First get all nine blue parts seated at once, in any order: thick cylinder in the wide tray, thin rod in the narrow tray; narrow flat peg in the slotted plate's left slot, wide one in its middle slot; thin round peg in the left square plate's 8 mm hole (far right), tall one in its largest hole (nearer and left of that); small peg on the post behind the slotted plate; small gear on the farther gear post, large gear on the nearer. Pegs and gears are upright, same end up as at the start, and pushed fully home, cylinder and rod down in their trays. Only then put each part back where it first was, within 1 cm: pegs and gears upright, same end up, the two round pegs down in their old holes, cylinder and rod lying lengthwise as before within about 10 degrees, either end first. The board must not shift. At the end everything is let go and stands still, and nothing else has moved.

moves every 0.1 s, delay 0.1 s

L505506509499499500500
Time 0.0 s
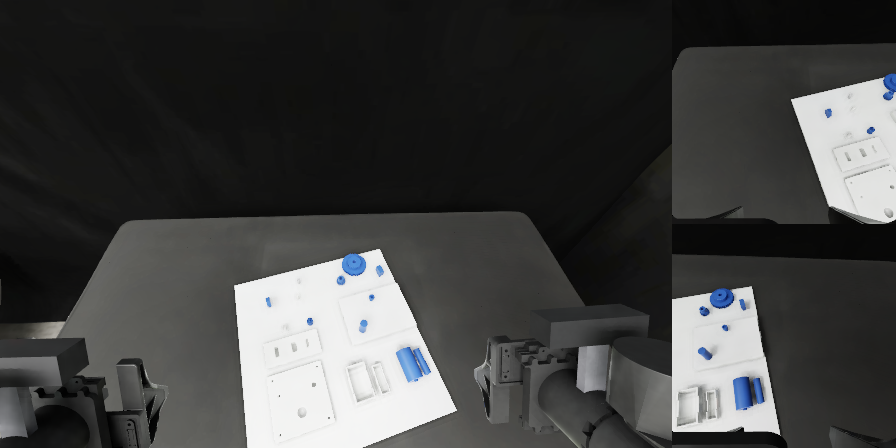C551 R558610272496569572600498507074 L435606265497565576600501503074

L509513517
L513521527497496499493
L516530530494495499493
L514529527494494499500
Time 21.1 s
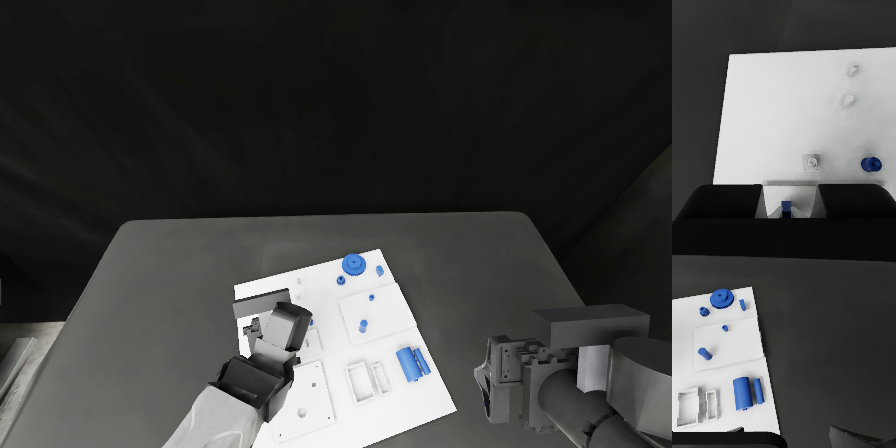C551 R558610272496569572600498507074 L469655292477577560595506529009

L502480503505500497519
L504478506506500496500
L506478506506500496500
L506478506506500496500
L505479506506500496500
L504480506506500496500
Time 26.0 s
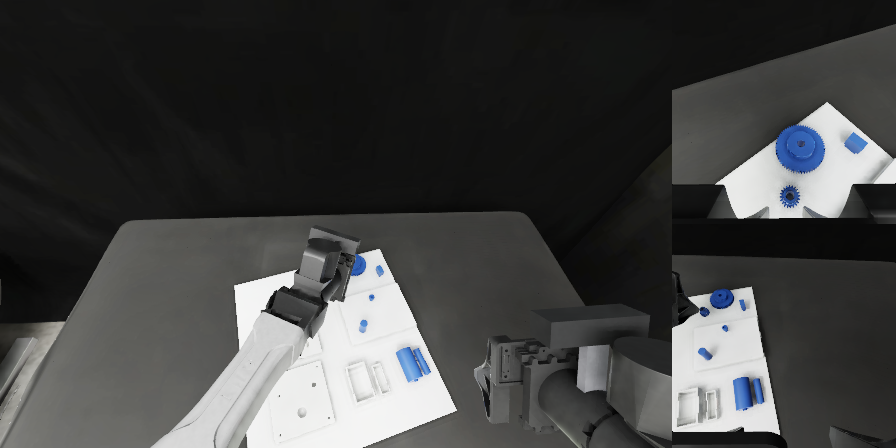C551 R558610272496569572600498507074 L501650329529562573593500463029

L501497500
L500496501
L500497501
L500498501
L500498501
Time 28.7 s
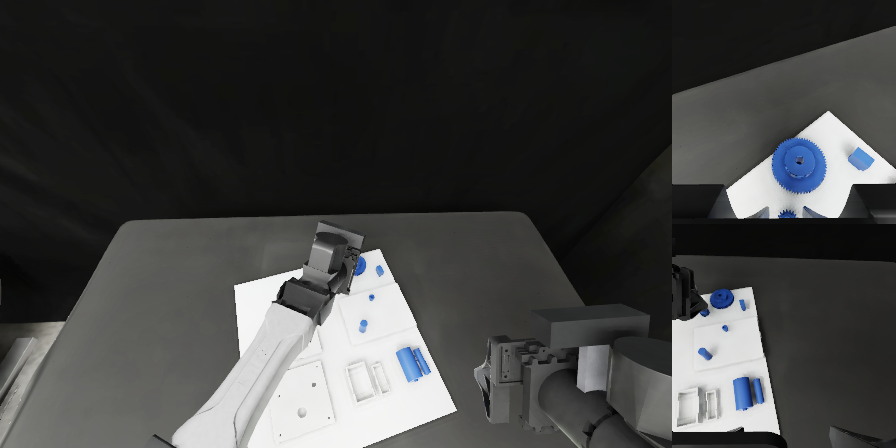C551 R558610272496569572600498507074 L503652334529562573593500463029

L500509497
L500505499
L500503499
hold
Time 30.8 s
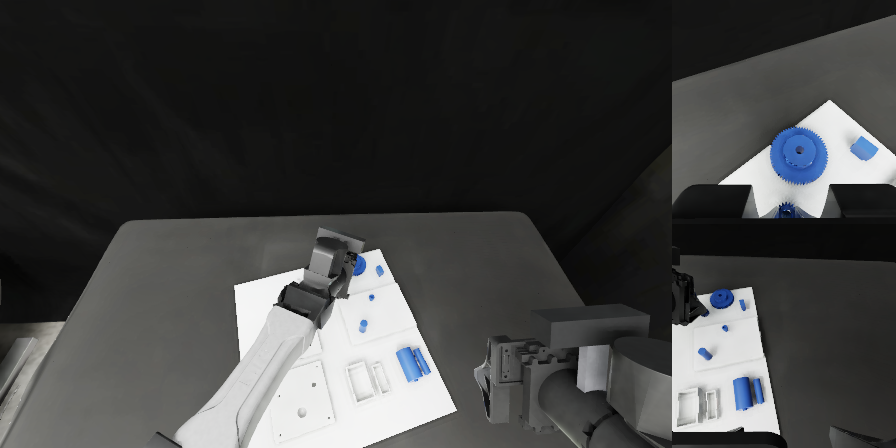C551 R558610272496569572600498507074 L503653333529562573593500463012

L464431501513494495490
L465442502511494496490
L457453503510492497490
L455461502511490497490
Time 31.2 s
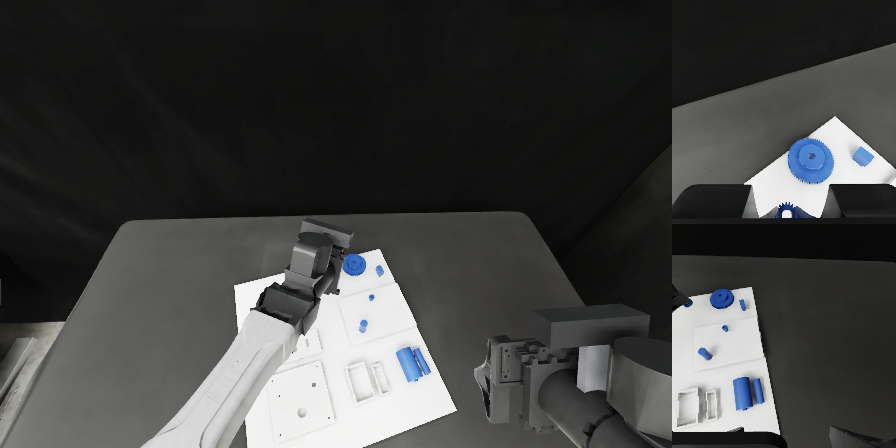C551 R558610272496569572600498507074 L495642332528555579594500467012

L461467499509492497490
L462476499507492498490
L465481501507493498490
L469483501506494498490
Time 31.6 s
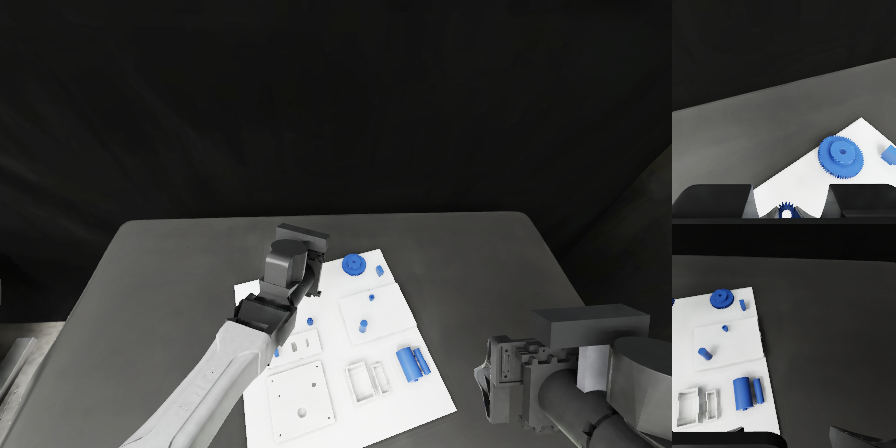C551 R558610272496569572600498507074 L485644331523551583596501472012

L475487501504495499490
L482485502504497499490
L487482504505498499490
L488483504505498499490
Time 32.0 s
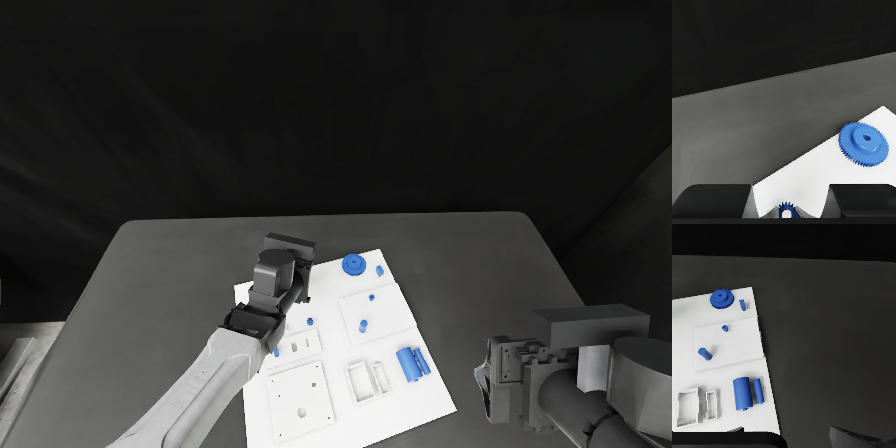C551 R558610272496569572600498507074 L481649330521552583597501475012

L488485503504498499490
L488487503503498499490
L488488503503498499490
L489489504503499499490
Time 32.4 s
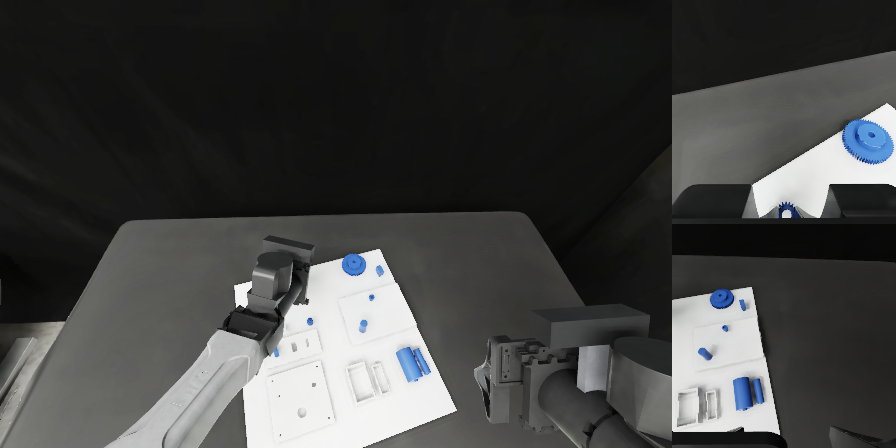C551 R558610272496569572600498507074 L480650330521552583597501475012

L489492503
L489491503
L490491503
L490491502
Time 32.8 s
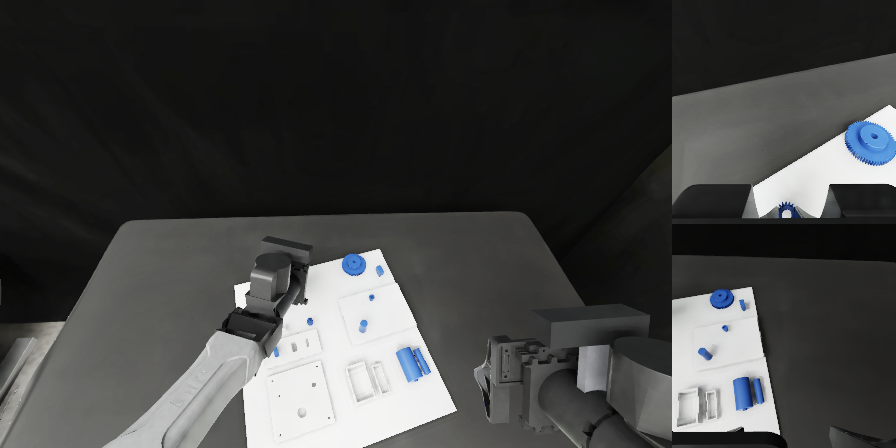C551 R558610272496569572600498507074 L480650331521551583597500476012

L490491502
L490491502
L490491502
L491491502
L491492502
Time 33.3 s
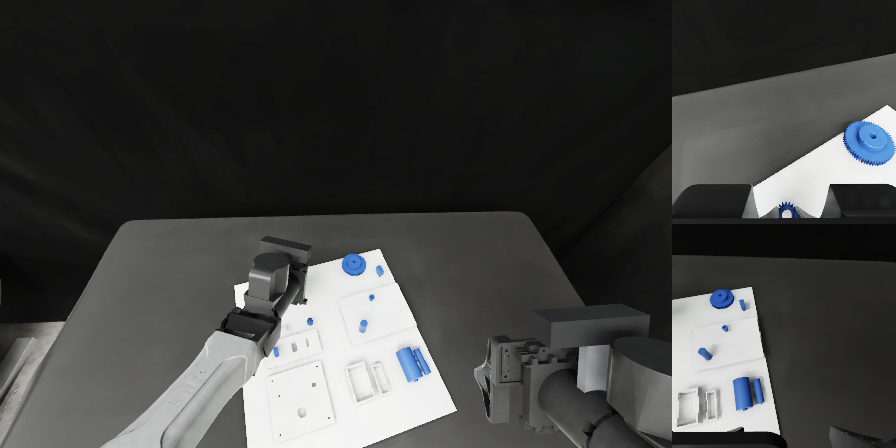C551 R558610272496569572600498507074 L479650331523551583597499474012

L492492502
L492492502501497501490
L493492502501497501490
L493492502501497501490
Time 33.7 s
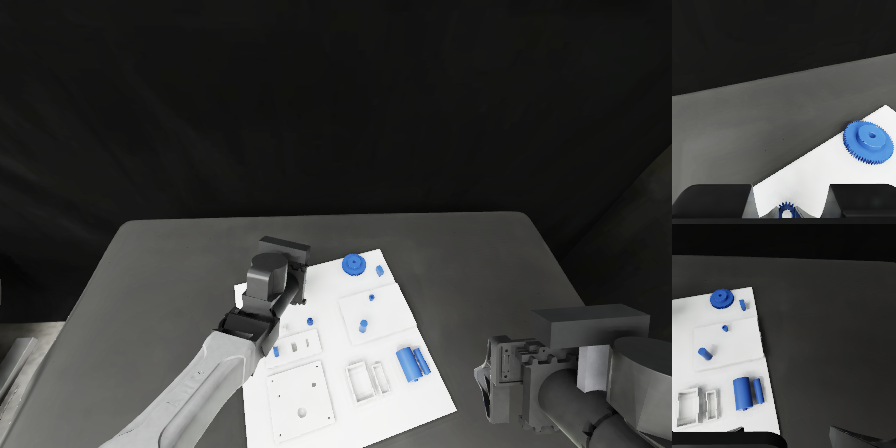C551 R558610272496569572600498507074 L479650331523551583597499474012

L494493503
L502493501
L513494499501503499490
L514494499501504499490
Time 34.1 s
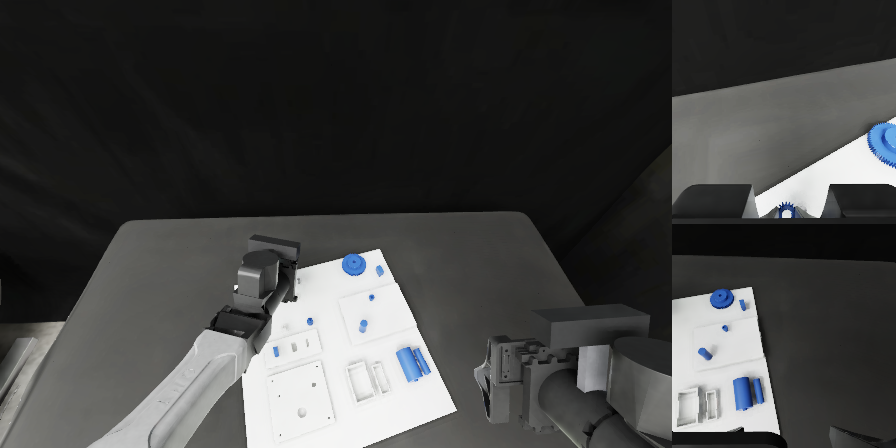C551 R558610272496569572600498507074 L473650332517551584598501480012

L512495499501503499490
L511496499501503499490
L509496500
L506497500
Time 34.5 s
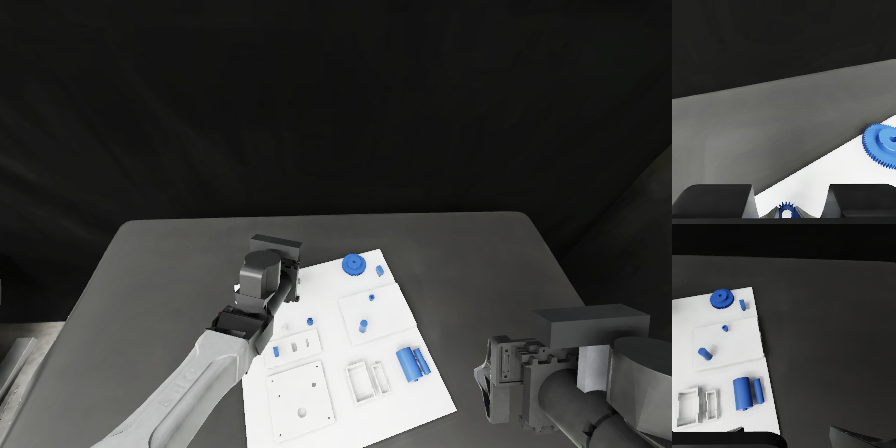C551 R558610272496569572600498507074 L475649331518551584598501479012

L503498501
L501498501
L501498501
L501498501
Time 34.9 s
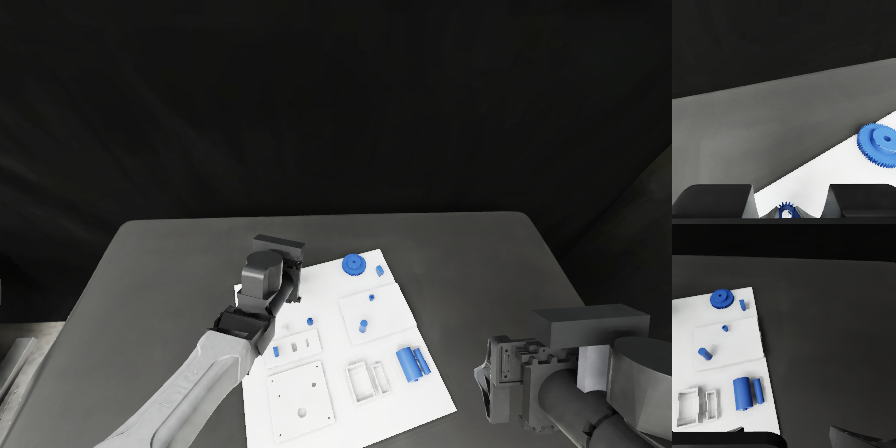C551 R558610272496569572600498507074 L476649331519551584598501478012

L500498501
L500498501
L501498501
L501498501
L502498501
L503498501
L503498501
L503498501
L502498501
L501498501
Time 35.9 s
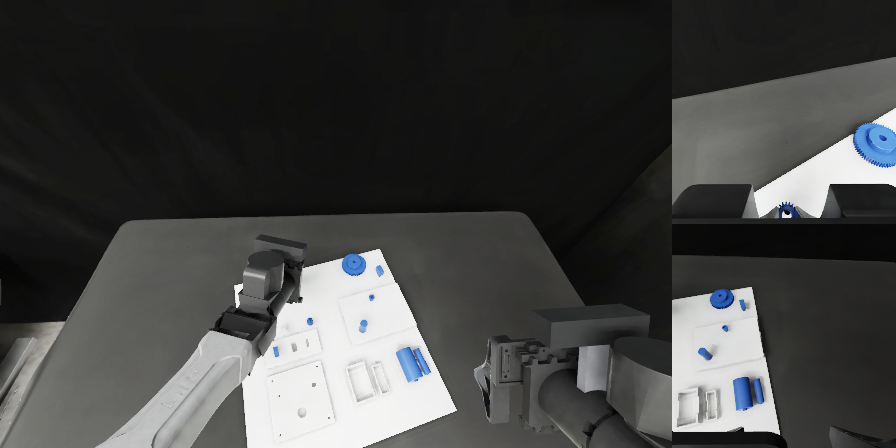C551 R558610272496569572600498507074 L477649331519551584597501477012

L500498501
L500498501
L500498501
L500498501
L500498501
L500498501
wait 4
L499502500500501500490
L500504500
L499506500499500500490
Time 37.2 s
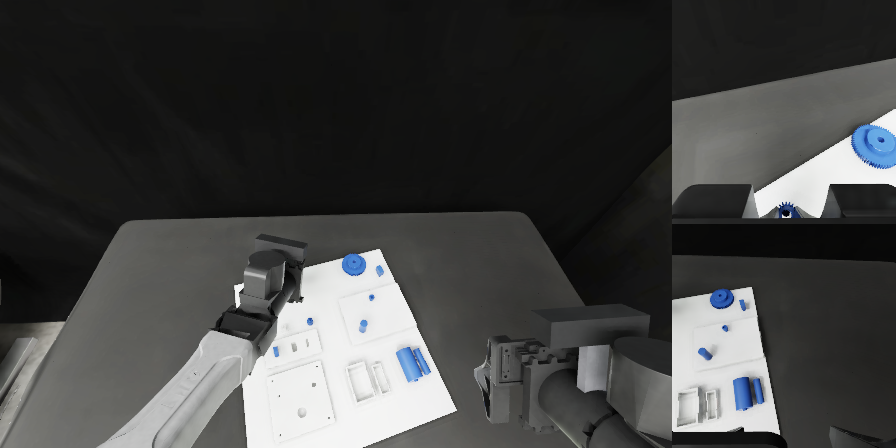C551 R558610272496569572600498507074 L477648331520550584597501477012

L499508499
L499508499
L499508499
L499508499
L499508499
L499508499
L499508499
L499508499
L499508499
L499508499
L499508499
L499507499
L499507499
L499507499
L499507499
L499507499
L499507499
L499507499
L500506499
L500506499
L500504499
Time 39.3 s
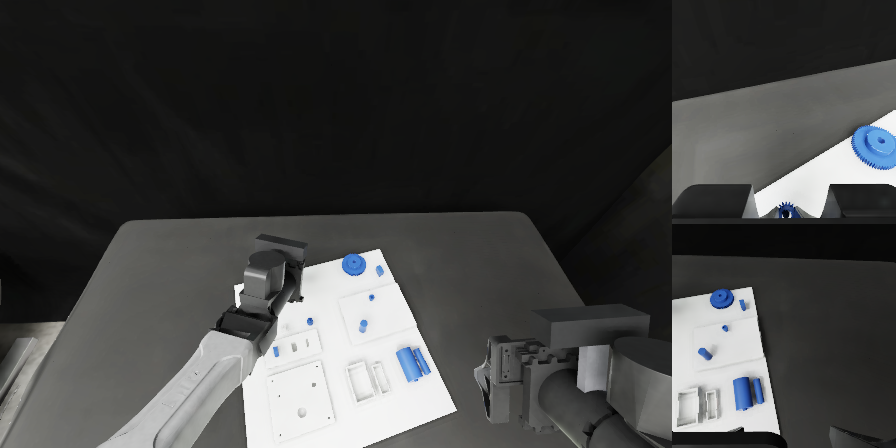C551 R558610272496569572600498507074 L477649331520550584597501477012

L500502499
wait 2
L499504500
L499506501499501500490
L500506503
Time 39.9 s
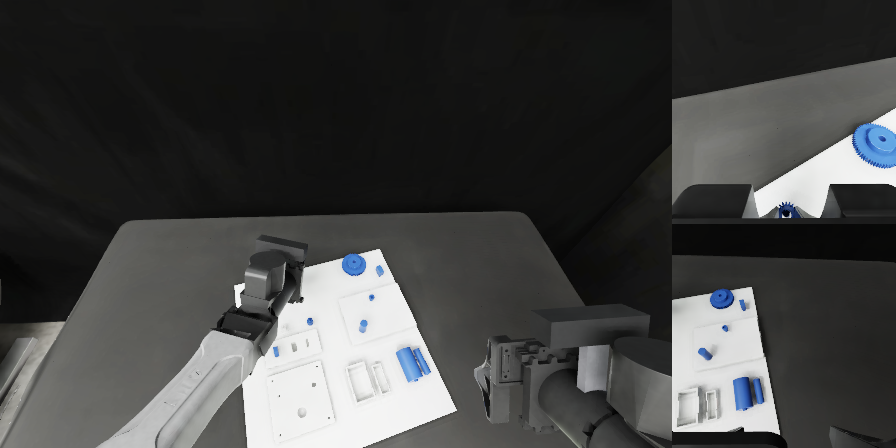C551 R558610272496569572600498507074 L477650331520551584597501477012

L502504504
L503503506
L504501506
L503499503498501500490
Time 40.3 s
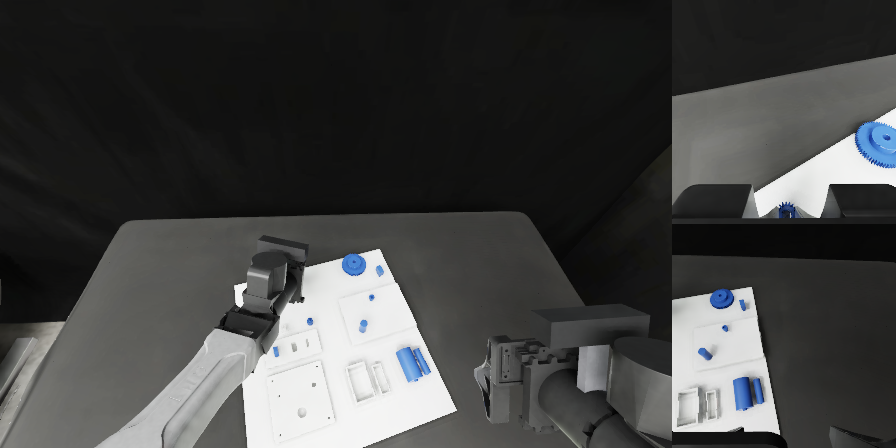C551 R558610272496569572600498507074 L477653332519552583597501477012

L503495501498501500490
L502494501496501501490
L502495501495501501490
L502496501494501501490
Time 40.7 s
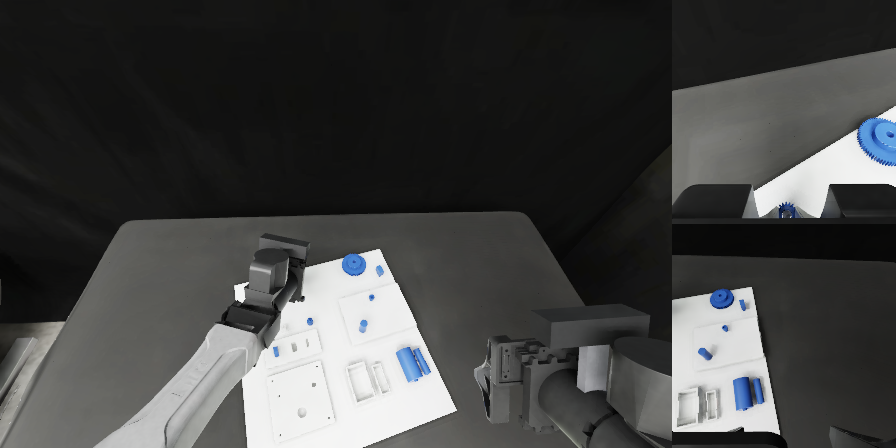C551 R558610272496569572600498507074 L477652332518556581597501477012

L502498500494501501490
L502501500495501501490
L502504500497501500490
L502504500
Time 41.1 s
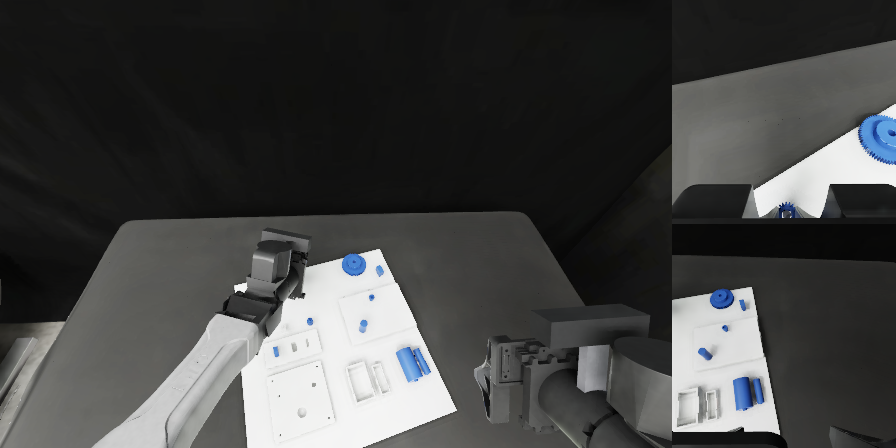C551 R558610272496569572600498507074 L477652332518560578597501477012

L502507500497501500490
L502508500497501500490
L502507500
L502504499
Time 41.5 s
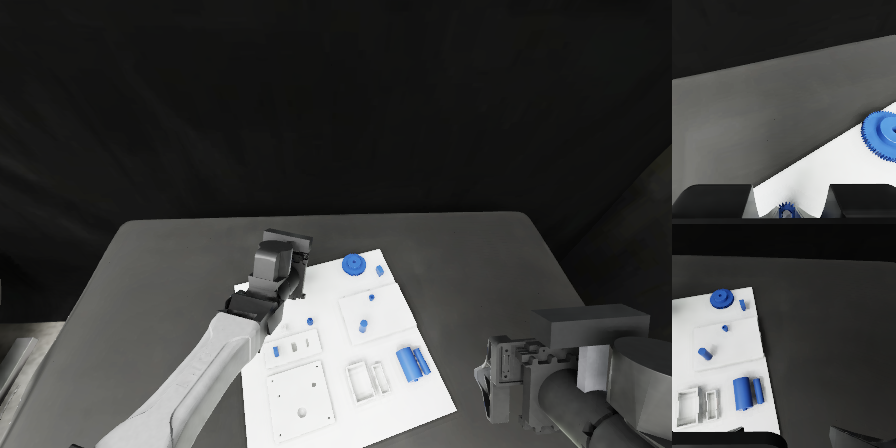C551 R558610272496569572600498507074 L477655332517562577597501477012

L502501499
hold
L502501499
L502500499
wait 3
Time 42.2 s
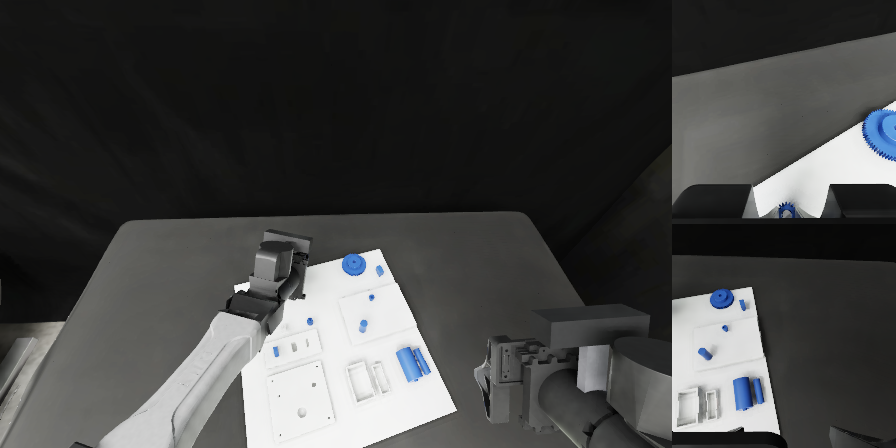C551 R558610272496569572600498507074 L477655332517562576597501477012

hold
hold
hold
hold
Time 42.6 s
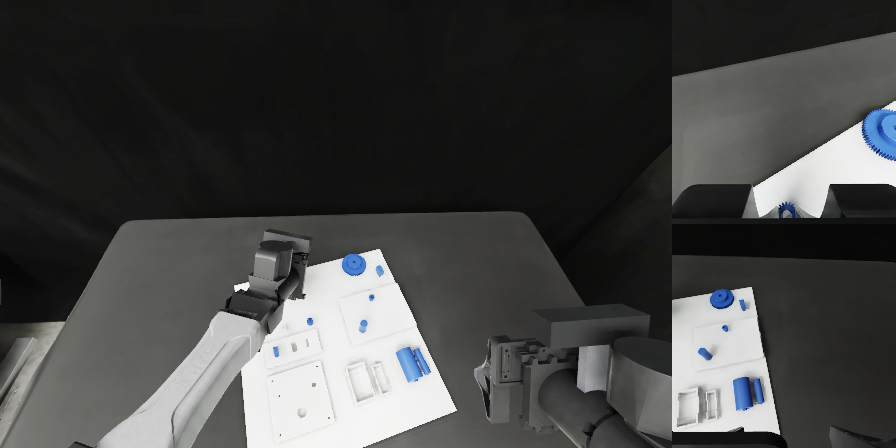C551 R558610272496569572600498507074 L477655332518562576597500477012

hold
hold
L500499500500500500514
L500498501500500500510
L500498501500500500518
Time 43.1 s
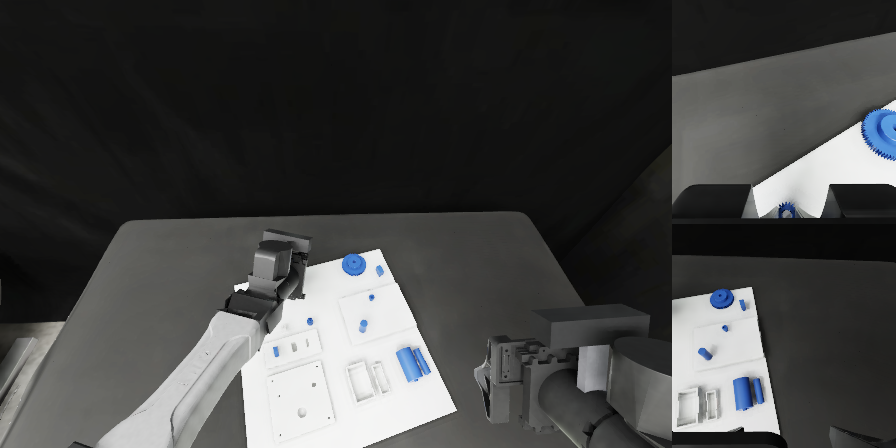C551 R558610272496569572600498507074 L477656331519564575597500476027

L499496504
L499494505503498501505
L498494505503498501500
L497494505503498501500
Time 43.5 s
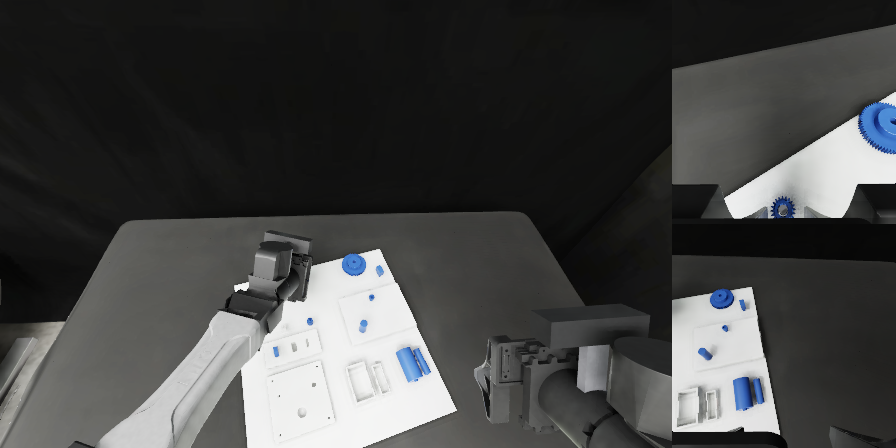C551 R558610272496569572600498507074 L478656331520564574597499475031

L498495504503498501500
L498496504
L498497502
L499498501
hold
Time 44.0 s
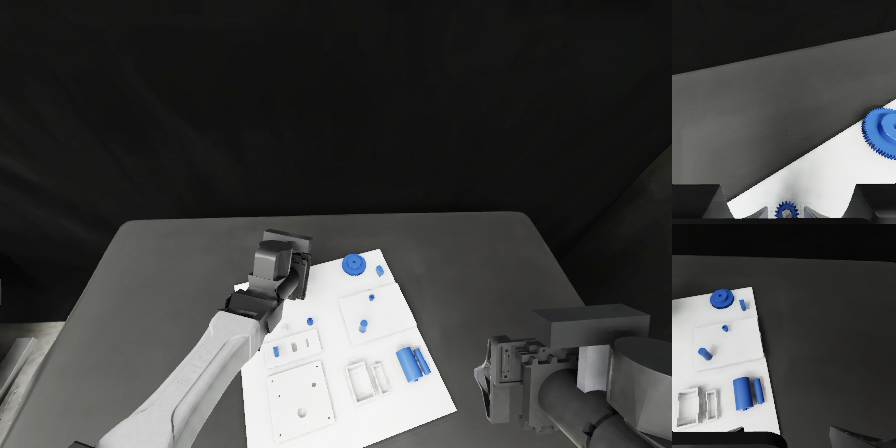C551 R558610272496569572600498507074 L477655332518563576597500477031

hold
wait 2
R494511504496498499500 L501488500502501499500
R487522508493497499500 L502477502504501498500
R482533513487495498491 L502464502506501498500
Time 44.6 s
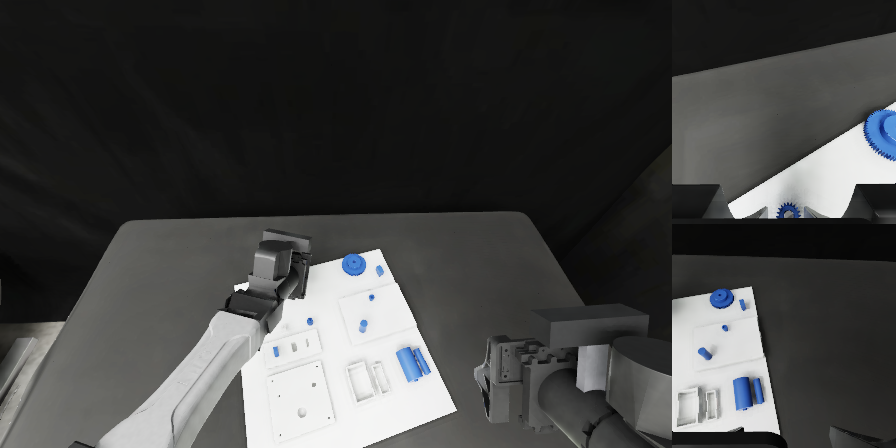C551 R557612273495571571600498508074 L477655333517562576597501477031

R478538516484493497491 L502451502508501497500
R484526514487495497500 L502448503509501497500
R484522514487494497493 L497439495508501497500
R482521516486493497490 L493436487506501498500
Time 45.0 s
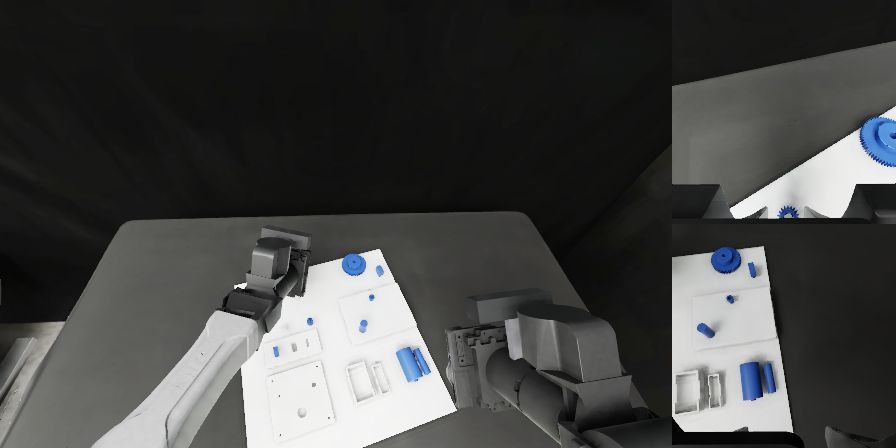C551 R551625275493583555599498515056 L477648333518559579597501477031

R480524518485492497493 L487440476504500498500
R481527515485491497493 L482448469502499499500
R483523514487492497500 L480461466
R482522515489492498495 L476471464498498500505
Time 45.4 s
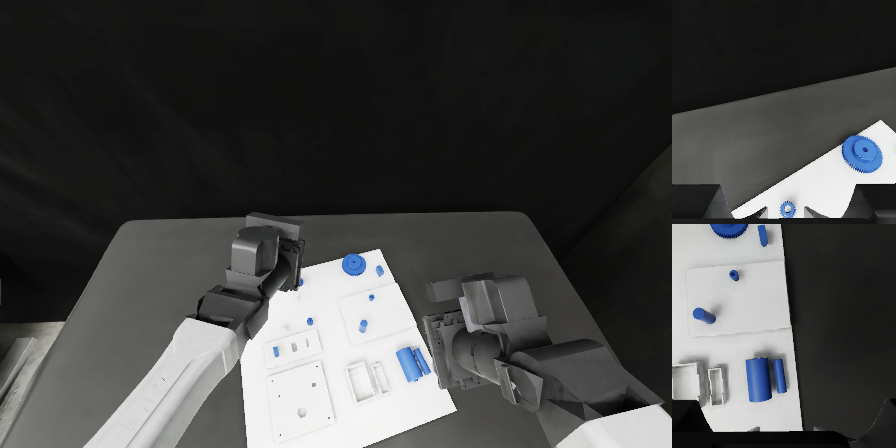C551 R546634279494592538598498522050 L475631327519555581597501477031

R480524516489492499492 L472477461497497500505
R479527514489492499500 L472478459497496500500
R480526513492494500500 L472477458498495500508
R481522511495495500500 L472478458498495500508
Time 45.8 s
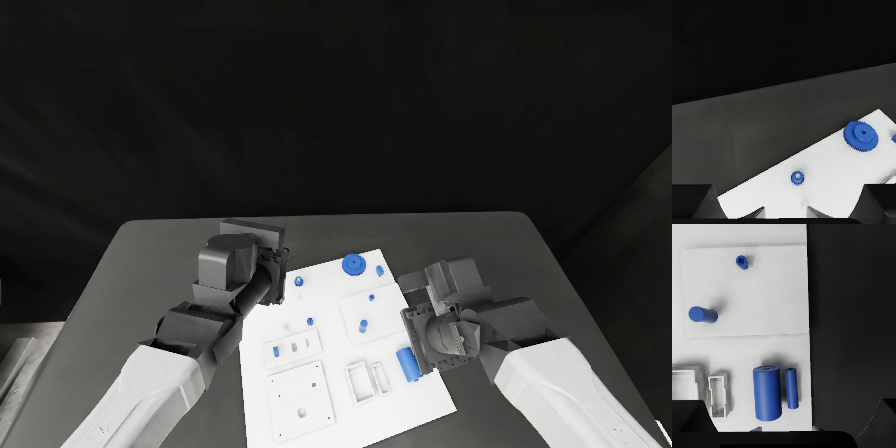C551 R541643283494596526596498527042 L468626316516558580598500481039

R483519511497496501500 L471480458498495500500
R487512509498497501500 L470482458498494500506
R491507507 L469484457497493500506
R493502506 L470485456497493500500
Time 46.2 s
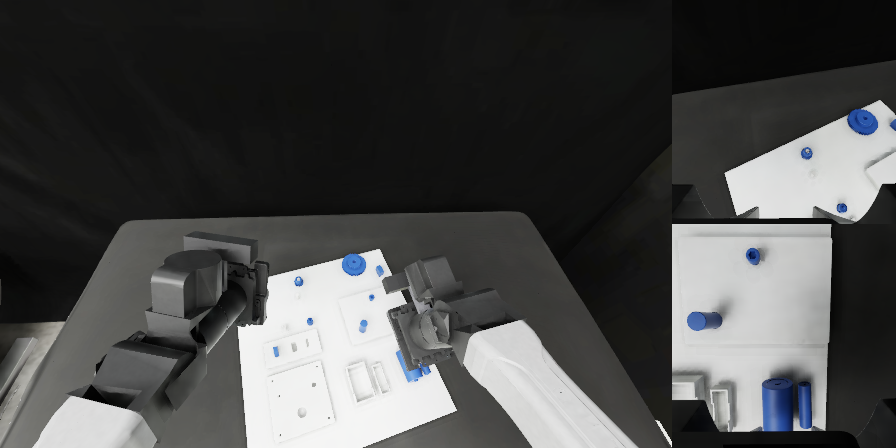C551 R539647285494597523596499530042 L461620304512560580599500485051

R494500506 L471485457497493500507
R494501505 L471485456497493500507
R495502503 L471486457498493500505
R496503500 L471487457498494500507
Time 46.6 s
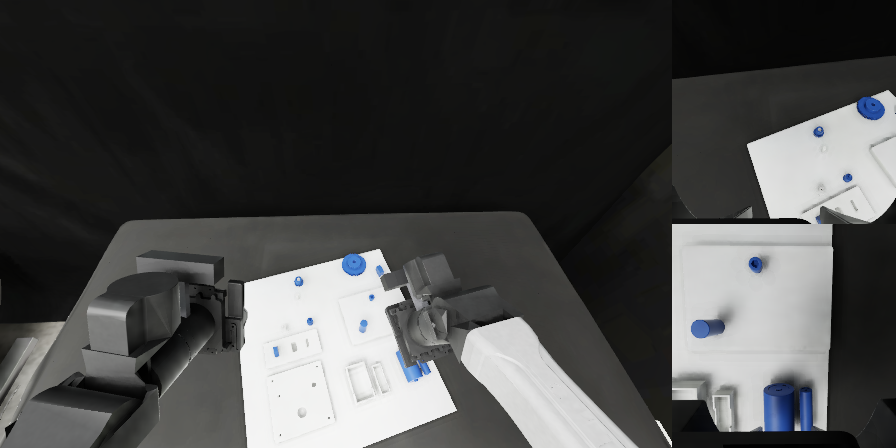C551 R537647286493597524595499530042 L453615293506561579600500492059

R498502500 L471488456497494501507
L473489456497494501500
L474490458498495500507
L476492462498496500507
